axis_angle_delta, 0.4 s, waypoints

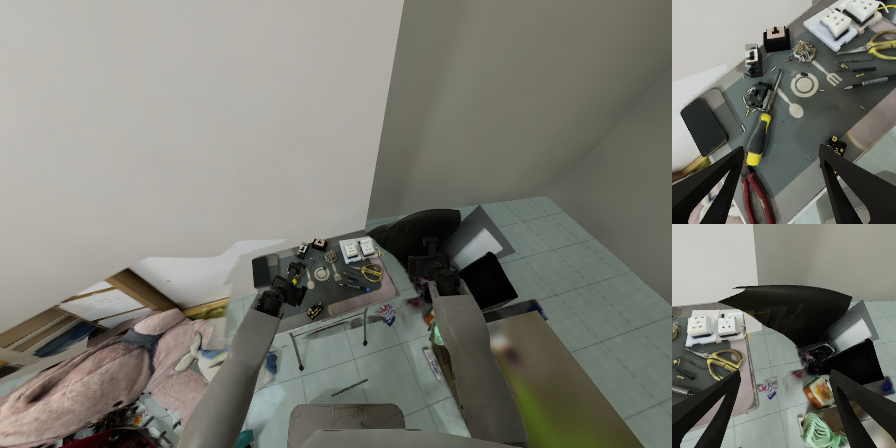R 599 -274 247, 80 -6 -60, 2 -99 12, 89. L 530 210 159, 62 -16 -77, -38 -91 -12, 76. Base. Camera 160 59 970, 64 -1 -77, -1 -100 1

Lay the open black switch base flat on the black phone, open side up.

right position: 0.0 0.0 0.0; rotation: 0.02 -0.97 0.24 0.1; gripper: 8.9
left position: -3.1 -3.9 -4.2; rotation: 0.00 0.53 -0.85 13.2; gripper: 6.7
base: 0.0 0.0 0.0
